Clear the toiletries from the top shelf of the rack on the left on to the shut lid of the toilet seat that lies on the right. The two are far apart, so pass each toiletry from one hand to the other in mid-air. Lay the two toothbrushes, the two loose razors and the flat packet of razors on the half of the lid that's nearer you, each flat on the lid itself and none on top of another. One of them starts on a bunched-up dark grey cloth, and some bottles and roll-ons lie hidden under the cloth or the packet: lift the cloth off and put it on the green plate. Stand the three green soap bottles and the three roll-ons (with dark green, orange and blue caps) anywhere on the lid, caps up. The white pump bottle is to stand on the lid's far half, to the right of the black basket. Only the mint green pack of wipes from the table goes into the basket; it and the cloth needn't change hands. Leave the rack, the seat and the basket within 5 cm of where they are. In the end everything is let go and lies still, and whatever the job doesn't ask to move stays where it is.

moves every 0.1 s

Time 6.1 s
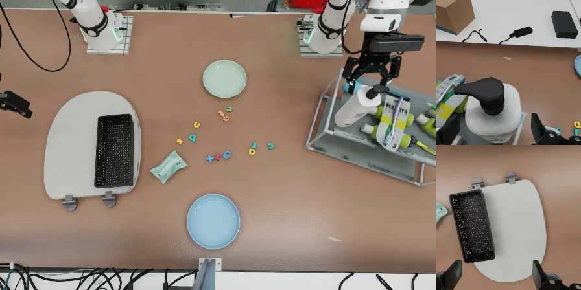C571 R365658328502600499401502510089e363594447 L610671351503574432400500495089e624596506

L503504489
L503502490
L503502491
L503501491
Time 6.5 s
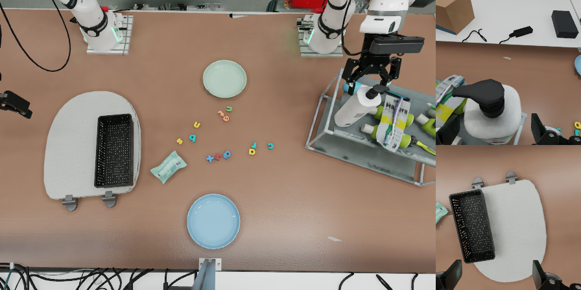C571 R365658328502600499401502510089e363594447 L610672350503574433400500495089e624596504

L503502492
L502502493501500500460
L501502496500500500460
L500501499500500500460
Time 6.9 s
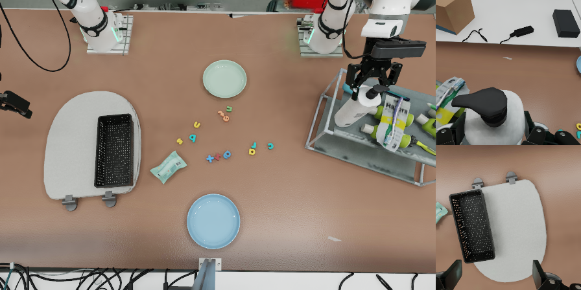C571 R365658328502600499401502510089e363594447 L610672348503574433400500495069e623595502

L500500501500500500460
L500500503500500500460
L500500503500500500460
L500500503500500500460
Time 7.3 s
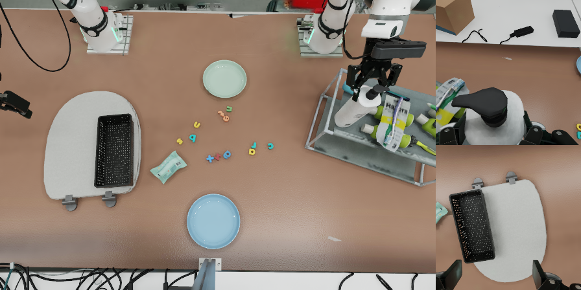C571 R365658328502600499401502510089e363594447 L610672348503574433400500495067e623595501

L500500503
L500500503
L500500503
L500500503
L500500503
L500500503
L500500503
L500500503
L500500503
L500500503
L500500503
L500500503
L500500502
L500500502
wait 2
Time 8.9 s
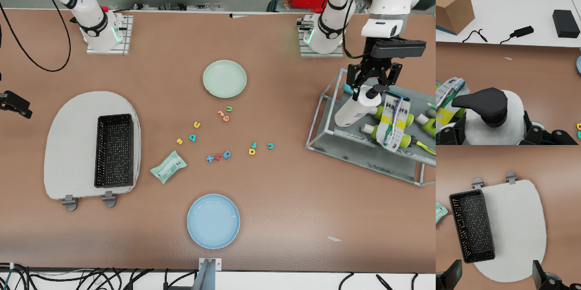C571 R365658328502600499401502510089e363594447 L611672348503574433400500495067e623595502

hold
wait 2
R514503504504505499500 L497485500500501500490
R529506508509511499500 L494470500500502500490
R531506508509511499500 L494468500
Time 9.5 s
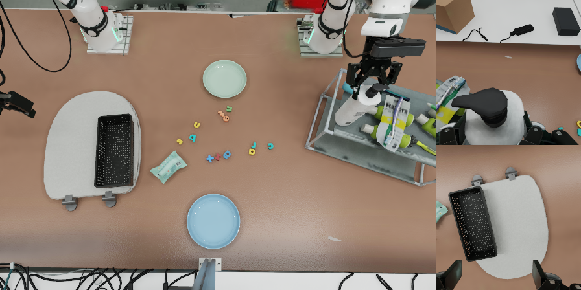C571 R368660329502600503401502514089e363595446 L610672349504575434400502496067e624595503

R539506507511513498500 L479464499499508501490
R543505506512515497500 L465462496497514502490
R539504506511515496500 L461465495497515503490
R542504505512516495500 L454470494498517504490
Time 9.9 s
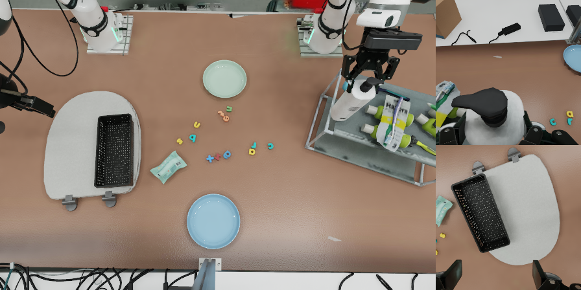C571 R379662333504599513404501527089e365597442 L603667351497576435400503508067e629596505

R545504507513517494500 L451474494498518504490
R541503506512516494500 L457476493498516503490
R543503506512516494500 L455477493498517503490
R546503507512517493500 L452478491498518503490
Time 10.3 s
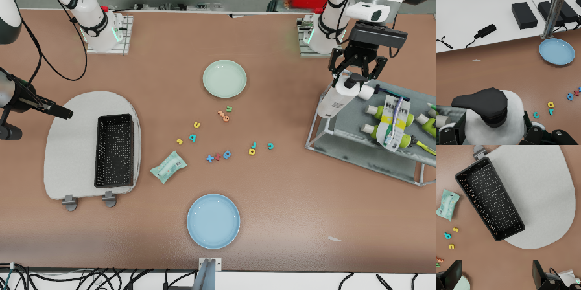C571 R391665335512597523409501541089e366599437 L591666353485576436403502526067e635596504

R541502507511515494500 L457479490498516503490
R543503508511516493500 L453481488498517503490
R546503509512517492500 L451483487499518503490
R541502509511515493500 L455485484499516503490
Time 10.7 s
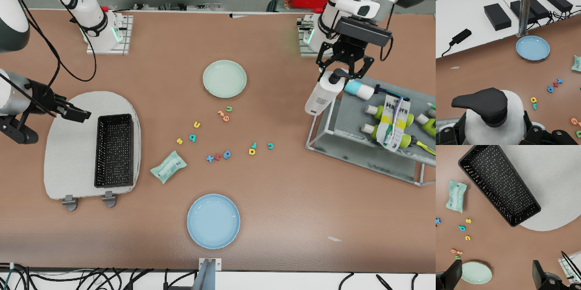C571 R403667338522593530416502555089e367601434 L580665356473576440410502543067e641596500

R543502510511515492500 L452487483499517503490
R546503510512516492500 L449489483499517503490
R541502510511515492500 L454489482498515503490
R543504512511516491500 L451490482498516503490
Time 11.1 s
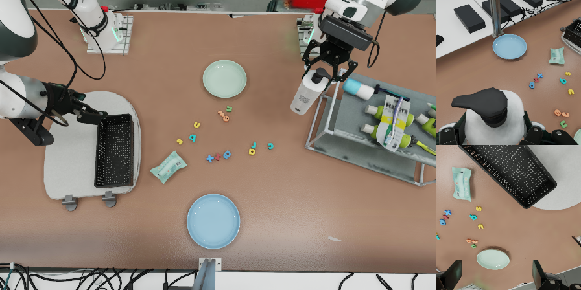C571 R414669340533588536425501566089e368602432 L568666357463576448419501559067e644594493

R545505513511517490500 L449492481498517503490
R541505511509516491500 L454491480497515503490
R543506512509516491500 L451493480497515503490
R545505513509517490500 L449495480497516503490
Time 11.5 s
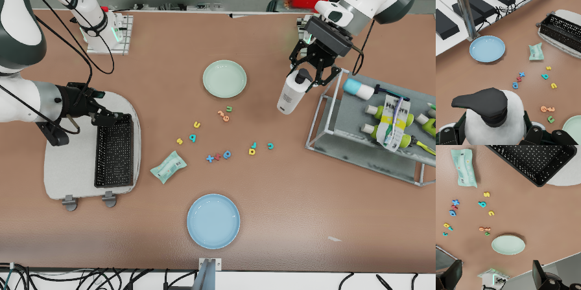C571 R426671342545581538435501576089e369602432 L556669358453577456432500573067e646593484

R541503513508516491500 L453494479497514503490
R541502516508517490500 L451496479497514503490
R543501518507518489500 L449497479497515503490
R538499518506516491500 L454496479496513502490
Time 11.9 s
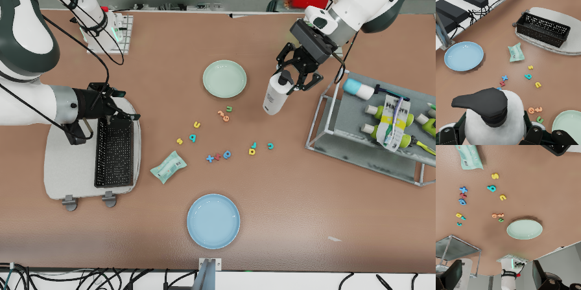C571 R439674344559572536446501584089e370601433 L545672359444576466446498584067e644592474

R539500519506517490500 L451497480496514502490
R541499520507518489500 L449497481496515501490
R536499518506517490500 L453496481497513501490
R537501519506517490500 L451497481497514501490
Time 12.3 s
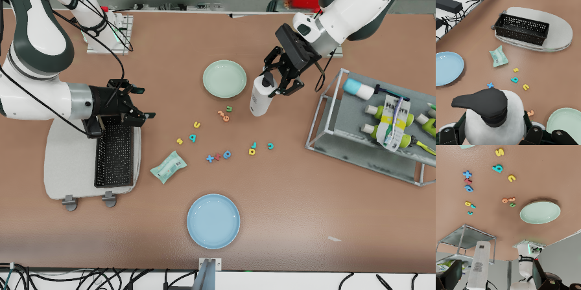C571 R451676347571563531459501591089e370599437 L533676360439575476462498592067e639591466

R540501518506518489500 L448497481497515501490
R535499517505516490500 L453496481497514501490
R536500518504517490500 L450497480497514501490
R538500517504518489500 L447498480496515500490
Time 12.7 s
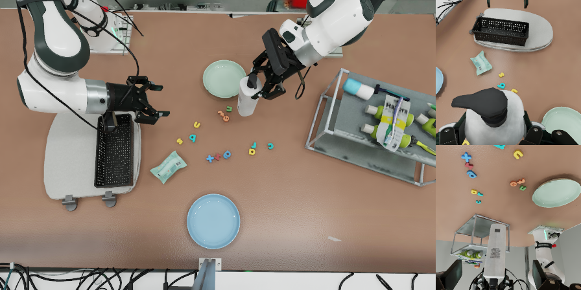C571 R463678350582553522474500596089e372598441 L522679361434575488479497598067e629591460

R533499516502516489500 L451497480496513500490
R534501517501515489500 L450499480496514500490
R535502516500515489500 L449500481496514500490
R535502515500515489500 L450500481496514501490
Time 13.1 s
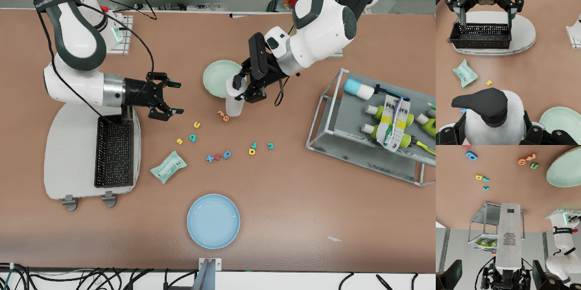C571 R476680353590543511489499599089e374596444 L511681362433574500496496600067e615592458

R532503513500512492500 L461498479496509500490
R527502511500508494500 L472495478496504500490
R521500507499506496500 L482493478497500501490
R517498503499505497500 L488490480497499502490
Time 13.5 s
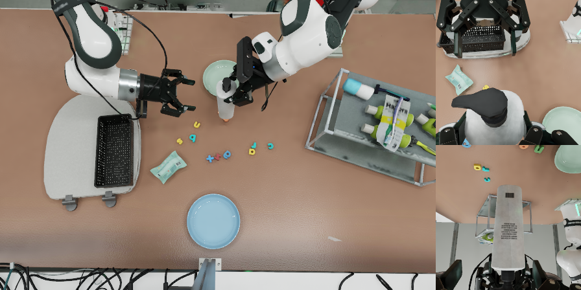C571 R484682356593538504496499600089e376596445 L505683361435576503503498600067e606594456

R514499501499504497500 L491488482498498503490
R513500500499504497500 L491488483498498503490
R512502500499503497500 L491490485
R512503499499503497500 L492494489
